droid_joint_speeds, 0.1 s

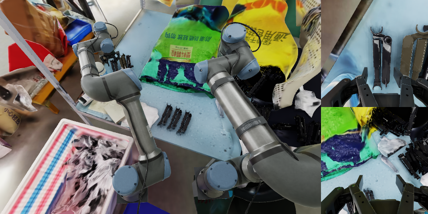R joints -76 -78 -106 -76 79 54, 478 -279 311, 21 -15 -97, -66 -75 -3, 71. L joints -70 -147 -43 -80 91 5, 836 382 66, 0 0 -100, 25 -97 0, 57. Camera -120 48 1013, 51 -1 -86, -4 -100 -2

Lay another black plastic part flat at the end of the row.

[0.00, 0.00, 0.00, 0.00, 0.00, 0.00, 0.20, -0.01, -0.02, -0.09, 0.12, 0.01, 0.01, 0.35]
